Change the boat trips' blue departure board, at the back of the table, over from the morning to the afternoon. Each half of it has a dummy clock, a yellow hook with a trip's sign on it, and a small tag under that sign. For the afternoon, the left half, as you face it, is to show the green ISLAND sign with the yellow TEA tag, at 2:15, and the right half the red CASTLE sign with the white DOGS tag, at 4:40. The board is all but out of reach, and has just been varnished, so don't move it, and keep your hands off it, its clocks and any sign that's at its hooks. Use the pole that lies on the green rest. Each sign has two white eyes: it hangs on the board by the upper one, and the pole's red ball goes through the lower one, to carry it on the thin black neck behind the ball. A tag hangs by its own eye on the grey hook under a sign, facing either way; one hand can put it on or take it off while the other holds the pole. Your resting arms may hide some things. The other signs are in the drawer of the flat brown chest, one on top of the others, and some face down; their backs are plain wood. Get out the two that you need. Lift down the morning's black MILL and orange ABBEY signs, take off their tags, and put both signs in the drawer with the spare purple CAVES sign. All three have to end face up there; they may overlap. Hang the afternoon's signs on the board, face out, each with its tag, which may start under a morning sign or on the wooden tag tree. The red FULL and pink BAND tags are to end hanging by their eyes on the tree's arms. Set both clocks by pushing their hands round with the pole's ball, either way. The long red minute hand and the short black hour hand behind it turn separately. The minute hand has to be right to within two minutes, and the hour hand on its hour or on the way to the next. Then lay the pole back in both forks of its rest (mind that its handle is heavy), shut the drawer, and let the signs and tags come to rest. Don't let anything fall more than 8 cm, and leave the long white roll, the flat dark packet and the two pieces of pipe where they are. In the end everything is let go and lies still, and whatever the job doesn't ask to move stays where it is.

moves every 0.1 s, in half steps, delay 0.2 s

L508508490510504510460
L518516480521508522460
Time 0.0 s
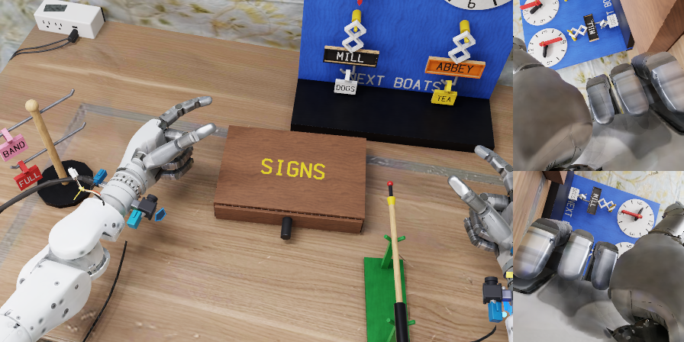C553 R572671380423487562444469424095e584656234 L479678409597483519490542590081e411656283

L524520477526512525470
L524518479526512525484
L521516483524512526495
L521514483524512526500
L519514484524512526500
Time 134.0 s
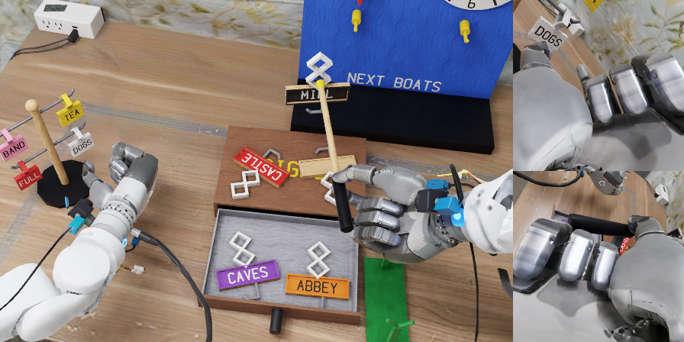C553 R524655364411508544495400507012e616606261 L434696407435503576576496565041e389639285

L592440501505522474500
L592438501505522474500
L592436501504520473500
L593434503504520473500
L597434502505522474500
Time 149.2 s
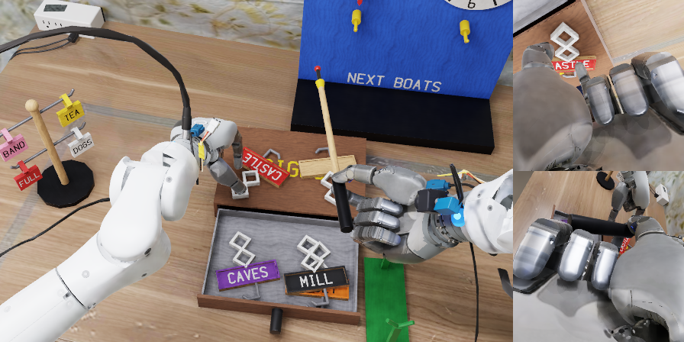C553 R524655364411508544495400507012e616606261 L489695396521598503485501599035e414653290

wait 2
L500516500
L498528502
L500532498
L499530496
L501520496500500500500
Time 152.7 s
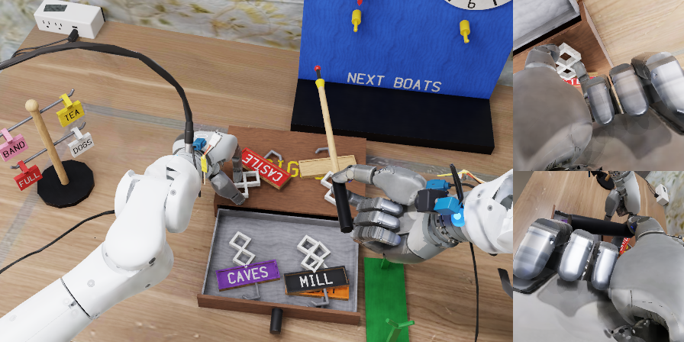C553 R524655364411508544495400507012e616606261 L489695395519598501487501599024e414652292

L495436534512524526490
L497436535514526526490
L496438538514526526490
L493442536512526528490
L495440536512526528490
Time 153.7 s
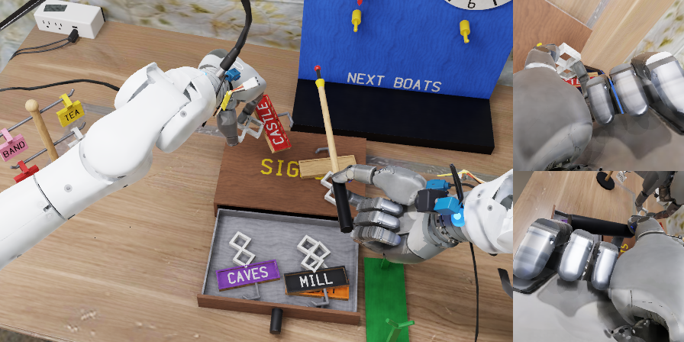C553 R524655364411508544495400507012e616606261 L489672406477596517536492593024e409632311

L499442533512528526490
L501442533512528526490
L503446532514526526490
L507448533514526526490
L512450530512526526490
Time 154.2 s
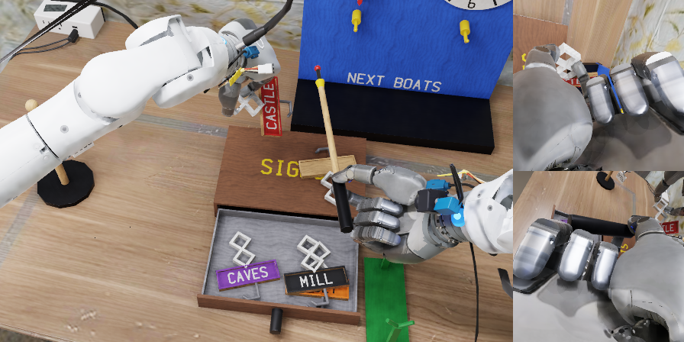C553 R524655364411508544495400507012e616606261 L489663412462587531557497582024e411622319

L516450529512526526490
L520452528512528526490
L522456526512528526490
L524458526512528526490
L526460525512528526490
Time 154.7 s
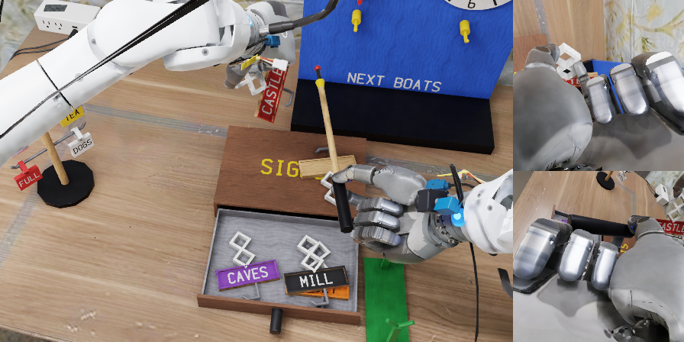C553 R524655364411508544495400507012e616606261 L492655417452573547575507565024e417611326

L528464525512528526490
L529466523512526526490
L533468520510526527490
L537470521510528527490
L537470521512528526490
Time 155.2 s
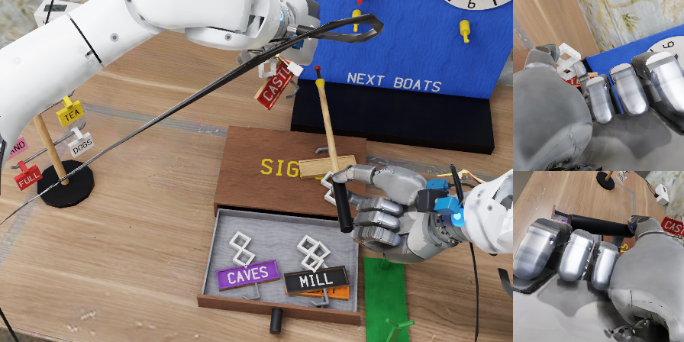C553 R524655364411508544495400507012e616606261 L498650422450557565586523547024e426601331

L537472519512528526490
L539474518510528527490
L539474518510526529490
L539474518510526529490
L541476518510528527490
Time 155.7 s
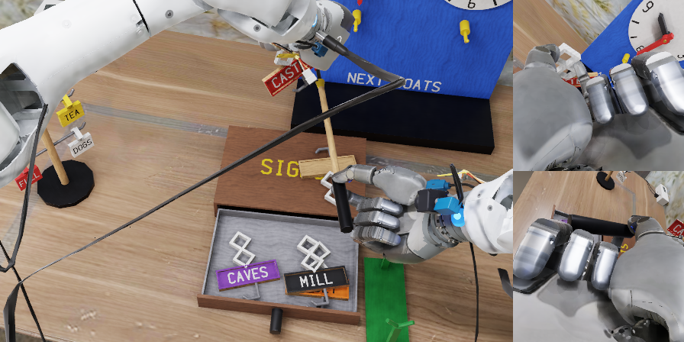C553 R524655364411508544495400507012e616606261 L508646426457539582587543525024e439590333

L537474519512528526490
L535474519512528528490
L536476517510528529490
L536476517510526529490
L529486504511520522490
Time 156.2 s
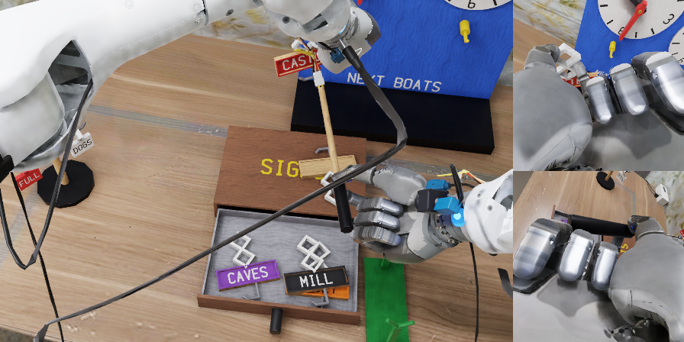C553 R524655364411508544495400507012e616606261 L516644430470525592579560509024e450583332

L524498489508516517490
L514510479504510507490
L508508480502506502490
L501510484
L499508486
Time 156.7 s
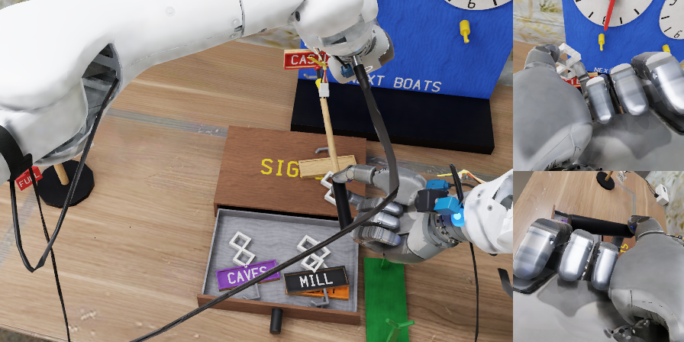C553 R524655364411508544495400507012e616606261 L521645427479517596572569504024e454581331

L501506485
L501506487e496494501
L502506489e496494501
L499500494
L499496496
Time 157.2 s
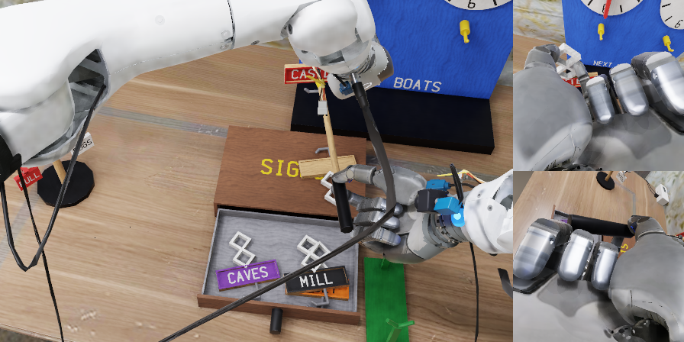C553 R524655364411508544495400507012e616606261 L521648423479518596572569503024e451582332

hold
L502496500
L500496502
L500496502
L500496502
L502496500
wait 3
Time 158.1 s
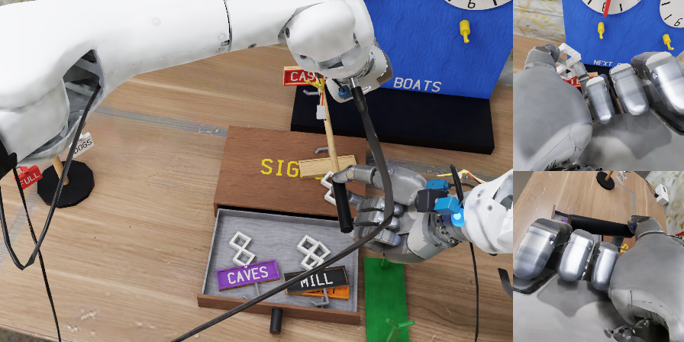C553 R524655364411508544495400507012e616606261 L521648423479517596572569503024e450581332

hold
L500494490
L499490478
L502494469
L502498471
L502504479
L502504481
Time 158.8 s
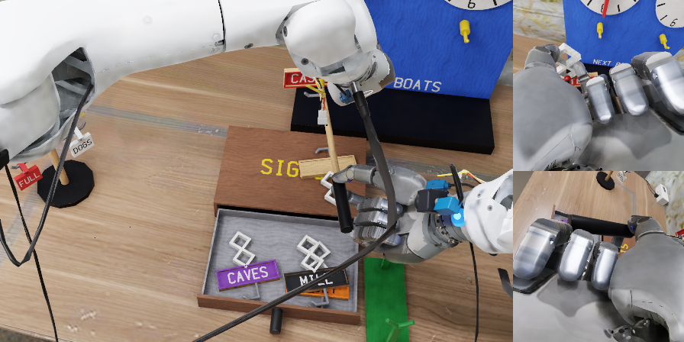C553 R524655364411508544495400507012e616606261 L521646418479517596573569504024e448581333

L500504482
L502504481e498488500
L500506482e498486498
L498498492
L498504498
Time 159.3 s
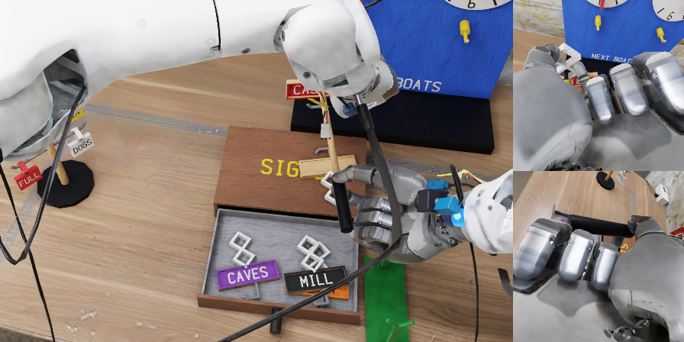C553 R524655364411508544495400507012e616606261 L522647414479517596573569503024e447581333

L500512500
L500514500
L498512498
L500506498
L500504498
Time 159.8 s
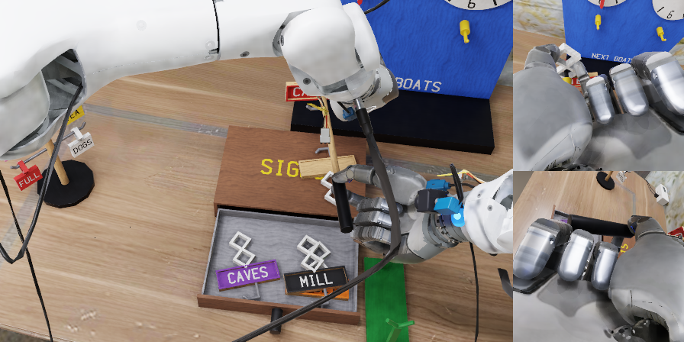C553 R524655364411508544495400507012e616606261 L522647414479517596573569504024e447581333

L500506498
L500506498
L500504500
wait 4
L500500500502500500520
L502500500502500500520
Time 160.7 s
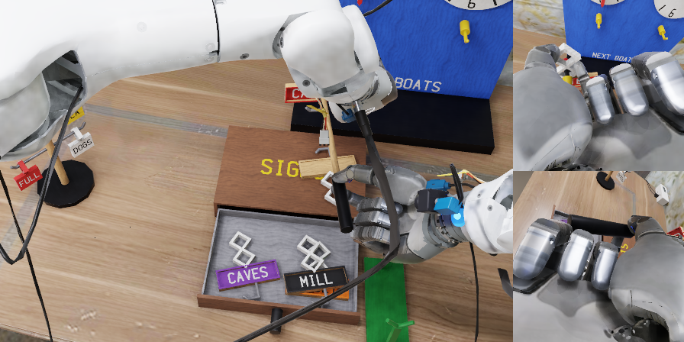C553 R524655364411508544495400507012e616606261 L521648414479517596572569504024e447581333

L500502498500500500511
hold
hold
hold
hold
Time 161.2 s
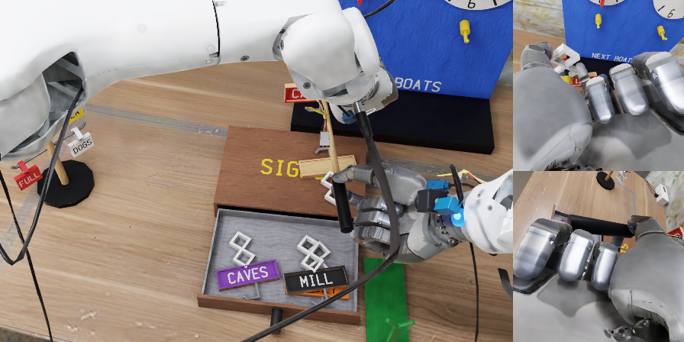C553 R524655364411508544495400507012e616606261 L522648414479516596573569504038e446581333

hold
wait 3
L504486479500500500514
L506472458500500500514
L499450457502500498507
L485434466505496495500
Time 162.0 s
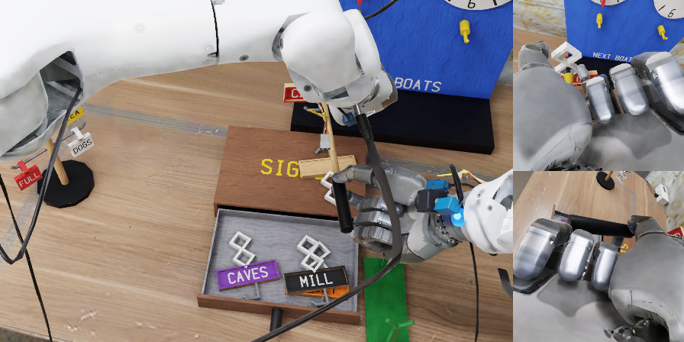C553 R524655364411508544495400507012e616606261 L521645408478517596572569504051e443580333

L456454487508492490500e443478500
L438486499512490487500e424496499
L424506508512488489500
L431526502508490490500
L436540499506490489500
